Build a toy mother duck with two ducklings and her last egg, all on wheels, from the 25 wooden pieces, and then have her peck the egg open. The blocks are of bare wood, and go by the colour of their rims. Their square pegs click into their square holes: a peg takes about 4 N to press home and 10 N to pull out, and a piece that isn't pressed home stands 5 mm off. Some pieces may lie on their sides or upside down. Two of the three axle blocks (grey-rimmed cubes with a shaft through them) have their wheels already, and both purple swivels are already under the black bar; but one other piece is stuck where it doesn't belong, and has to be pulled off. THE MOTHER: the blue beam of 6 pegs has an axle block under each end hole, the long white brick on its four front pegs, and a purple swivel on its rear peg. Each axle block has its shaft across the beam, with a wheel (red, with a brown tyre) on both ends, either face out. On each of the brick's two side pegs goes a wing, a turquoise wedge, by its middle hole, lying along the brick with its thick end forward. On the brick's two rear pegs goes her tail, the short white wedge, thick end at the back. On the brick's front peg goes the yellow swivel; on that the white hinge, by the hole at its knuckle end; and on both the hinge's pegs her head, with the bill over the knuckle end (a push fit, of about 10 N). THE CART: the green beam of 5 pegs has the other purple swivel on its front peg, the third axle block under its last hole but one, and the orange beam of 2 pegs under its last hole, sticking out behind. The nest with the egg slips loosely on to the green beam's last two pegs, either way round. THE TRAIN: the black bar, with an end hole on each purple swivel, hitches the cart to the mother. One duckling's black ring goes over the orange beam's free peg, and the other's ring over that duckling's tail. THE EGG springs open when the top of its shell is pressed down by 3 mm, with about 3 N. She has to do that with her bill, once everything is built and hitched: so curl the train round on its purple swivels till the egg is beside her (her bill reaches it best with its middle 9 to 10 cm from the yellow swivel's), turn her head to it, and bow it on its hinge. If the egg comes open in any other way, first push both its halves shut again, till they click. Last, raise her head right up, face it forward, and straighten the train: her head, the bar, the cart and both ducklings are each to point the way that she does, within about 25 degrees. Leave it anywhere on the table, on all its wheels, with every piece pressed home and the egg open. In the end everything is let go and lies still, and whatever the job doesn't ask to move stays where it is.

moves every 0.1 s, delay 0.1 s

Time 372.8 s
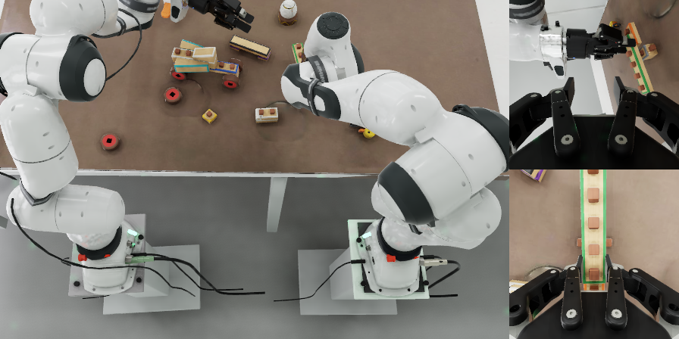C569 R539777425495597524598501518032e576660311 L500740445588523458486596523051e404677370

R499498503
R498498502
R498498502
R498498501
R498498501
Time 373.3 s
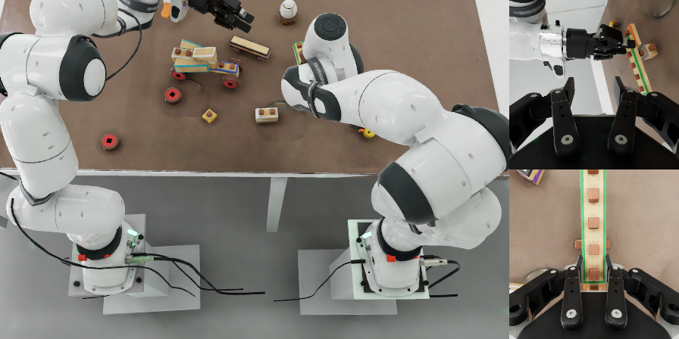C569 R540776426497597526598499517032e576660311 L500740445588523458486596523051e404677370

R498499501
R498499500
hold
hold
hold
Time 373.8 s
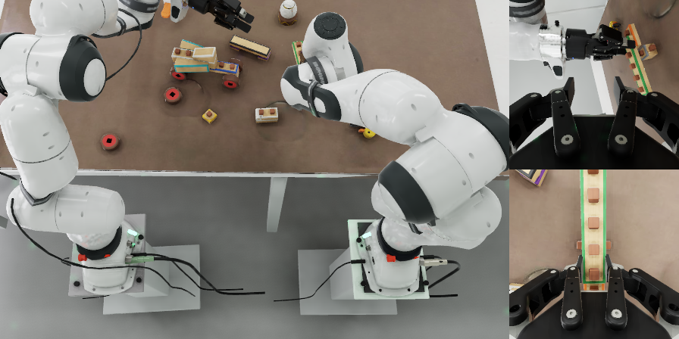C569 R539776426496597526598499517032e576660312 L500740445588523458486596523051e404677370

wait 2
R500502499
R500503499499501501490
R500504499
R500504500
R500503501
R500502503
R501501504
R501501505
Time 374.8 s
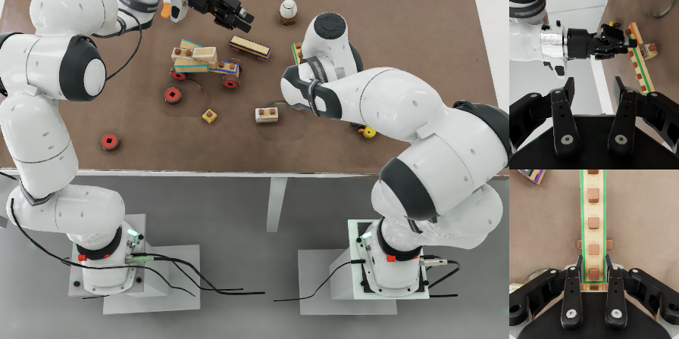C569 R539777426496597524599500517032e577659313 L500740445588523458486596523051e404677370

R501501504
R500501503
R500501503
R500500503
R501501502
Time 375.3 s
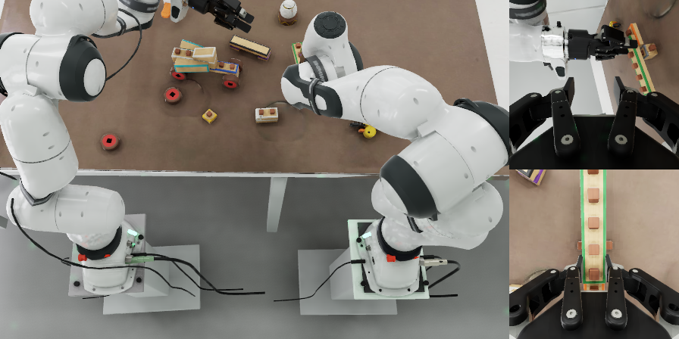C569 R539777426496597524599500517032e577659314 L500740445588523458486596523051e404677370

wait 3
R500501500
R501502500
R501502499
R501502499
R501502499
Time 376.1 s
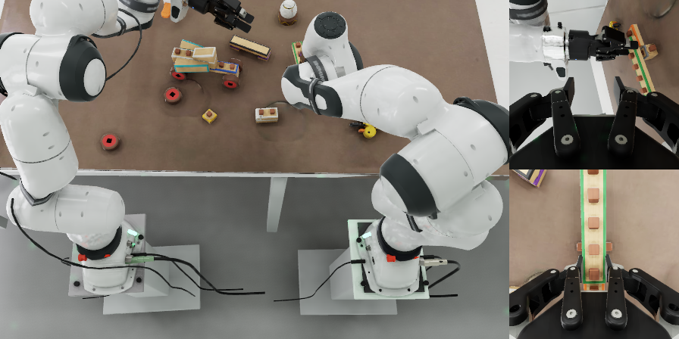C569 R539778427496597525599500517032e577659314 L500740445588523458486596523051e404677370

R501502499
R501502499
R501502499
R501503499
R501503499
R502504499
R502505498
R502507497
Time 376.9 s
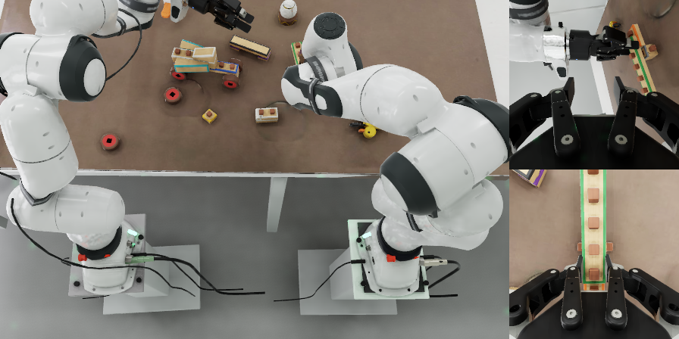C569 R539778427496597525599500517032e577659315 L500740445588523458486596523051e404677370

R502509496
R503511495
R503513493498500500490
R504515492
R504516491496500500490
